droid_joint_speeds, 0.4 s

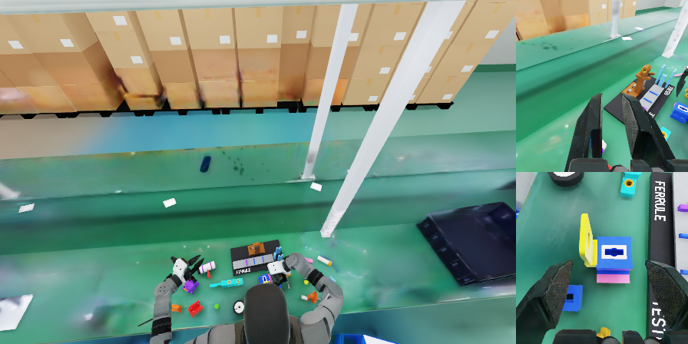R joints -44 -45 48 6 16 11 65, 233 -40 60, -17 68 -71, 97 23 -1, 67. L joints 16 73 27 -2 -64 9 -52, 283 254 234, 74 -63 -23, -65 -76 0, 17. Camera -47 25 1129, 66 -4 -75, -7 -100 -1

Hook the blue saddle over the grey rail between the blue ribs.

[0.01, 0.11, 0.05, 0.10, -0.07, -0.04, -0.06, 0.18, 0.00, 0.00, 0.00, 0.00, 0.00, 0.00, 0.00, 0.80]
